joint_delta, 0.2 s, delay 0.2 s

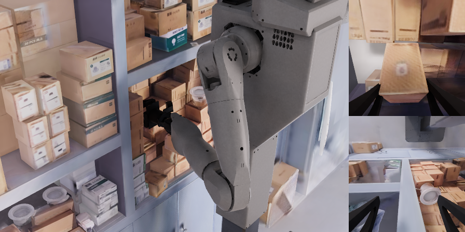R joints 52 -82 -50 153 3 33 91, 238 -273 501, 0 4 -100, 3 100 4, 90. L joints -29 18 -15 -126 -81 20 6, 445 146 356, 99 -7 -7, -7 -5 -100, 63. Camera -806 1328 1284, 58 -65 -49, -75 -67 0

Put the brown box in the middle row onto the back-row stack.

R500500500500500500500499 L576463492550484537518495
